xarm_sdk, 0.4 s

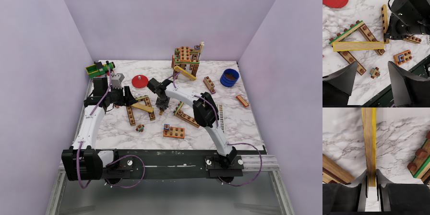R 337 34 29, 24 -8 -97, -32 -95 0, 16. L 297 216 199, 59 -55 -58, -37 -83 41, 66. Camera -161 69 939, 48 -3 -87, -1 -100 2
right.set_servo_cartesian([337.5, 34.2, 28.5, 179.9, -14.5, -18.4])
right.set_gripper_position(153)
left.set_servo_cartesian([296.8, 216.0, 198.9, 144.6, -44.3, 2.4])
left.set_gripper_position(645)

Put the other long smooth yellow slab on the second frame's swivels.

right.set_servo_cartesian([329.8, 25.8, 39.9, 177.4, -13.4, -17.7])
right.set_gripper_position(0)
left.set_servo_cartesian([296.7, 216.1, 198.6, 144.6, -44.3, 2.4])
left.set_gripper_position(638)
